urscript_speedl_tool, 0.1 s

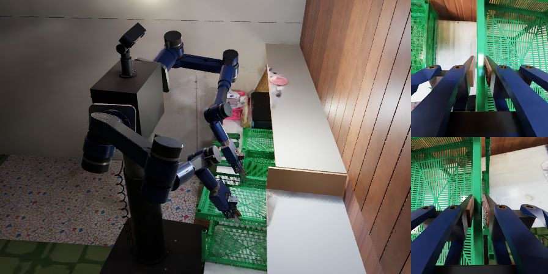R 127 1069 1000, 51 86 2, -18 13 -97, 14. L 173 1066 1249, 47 86 -18, -17 -12 -98, 14. Base. Camera 1366, 0 56 83, 100 0 0

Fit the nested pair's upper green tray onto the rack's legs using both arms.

speedl(in_tool([0.000, 0.000, 0.000, 0.00, 0.00, 0.00]), a=5) # right
rq_move(255) # right
speedl(in_tool([0.000, 0.000, 0.000, 0.00, 0.00, 0.00]), a=5) # left
rq_move(255) # left
set_base([0.002, -0.048, -0.01])
